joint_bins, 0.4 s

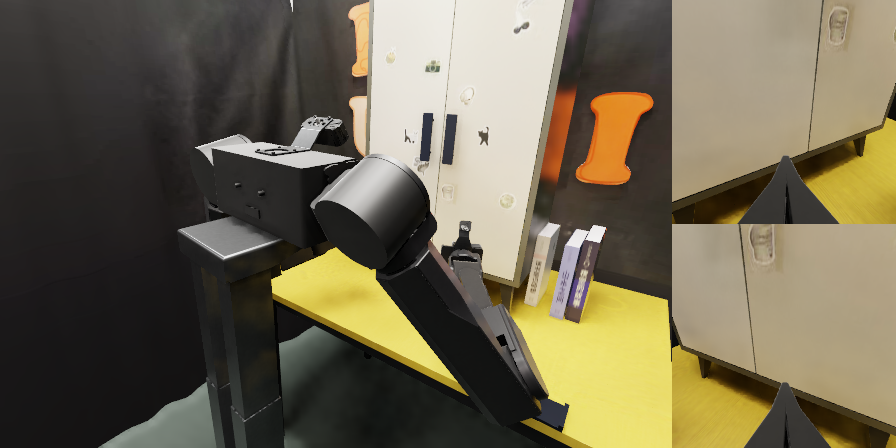R joints -28 24 42 -91 -36 -5 7, 657 -59 252, 83 56 0, 56 -83 0, 0. L joints 11 -24 -17 101 27 0 -13, 624 182 254, 94 -34 1, -34 -94 1, 0. Torso joints 40. Base. Camera -249 -508 663, 65 68 -34, 72 -69 0

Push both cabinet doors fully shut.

129 129 128 126 128 128 128 0 127 125 129 129 128 128 128 0 128 128 128 128
